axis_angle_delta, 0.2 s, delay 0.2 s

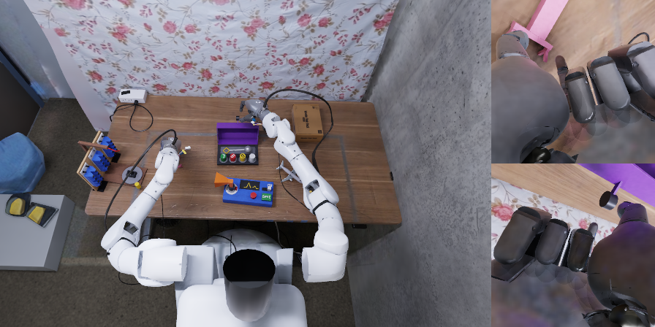R 754 11 179, 17 33 -93, -99 5 -16, 38, tips -60 -140 229, -58 -187 232, -21 -142 134, -1 -145 130, 17 -145 120. L 580 336 59, -11 39 -91, 96 29 1, 45, tips -80 140 216, -80 198 217, -35 150 115, -16 152 116, 7 158 113. Camera -142 16 1306, 49 -2 -87, 0 -100 2

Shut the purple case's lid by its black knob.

right position: 0.0 0.0 0.0; gripper: 4.1; index: 0.0 0.0 0.0; middle: 0.0 0.0 0.0; ring: 0.0 0.0 0.0; little: 0.0 0.0 0.0
left position: -0.1 0.3 -0.1; rotation: 0.80 0.20 0.57 0.4; gripper: 4.4; thumb: 0.0 -0.1 0.0; index: 0.0 0.0 0.0; little: 0.0 0.0 0.0
